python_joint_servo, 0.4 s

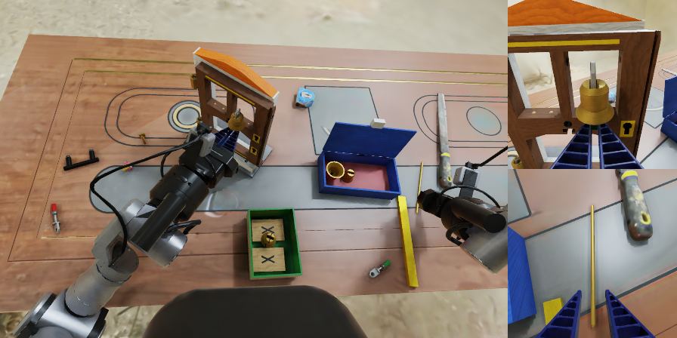R joints -32 -115 61 -108 -58 20 -20, 374 -563 43, 59 -24 -77, -39 -92 -1, 28. L joints -27 23 -26 -126 5 44 67, 489 -29 204, 82 -57 -3, -57 -82 -1, 9. Camera 141 -7 723, 43 -10 -90, -5 -99 9
right.servo_j([-0.553, -2.014, 1.061, -1.889, -1.011, 0.345, -0.353])
right.gripper.move(0.028)
left.servo_j([-0.480, 0.395, -0.460, -2.200, 0.089, 0.767, 1.163])
left.gripper.move(0.009)

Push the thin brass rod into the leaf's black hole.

right.servo_j([-0.554, -1.944, 1.071, -1.854, -0.915, 0.369, -0.283])
right.gripper.move(0.027)
left.gripper.move(0.000)
